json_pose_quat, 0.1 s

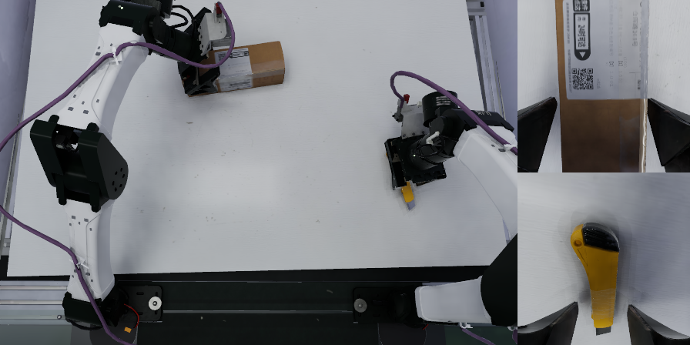R 265 -329 16, -1 0 -100, 19 -98 -1, 48. L 519 104 52, 11 -71 -70, -99 -16 0, 95. Camera 144 0 749, 19 0 -98, 0 -100 0
{"right": {"position": [0.265, -0.329, 0.016], "rotation": [0.002, -0.996, -0.094, 0.005], "gripper": 0.048}, "left": {"position": [0.519, 0.104, 0.052], "rotation": [0.253, 0.702, -0.596, 0.296], "gripper": 0.095}}

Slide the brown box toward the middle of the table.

{"right": {"rotation": [0.002, -0.995, -0.095, 0.005]}, "left": {"position": [0.517, 0.105, 0.051], "rotation": [0.254, 0.708, -0.592, 0.289]}}
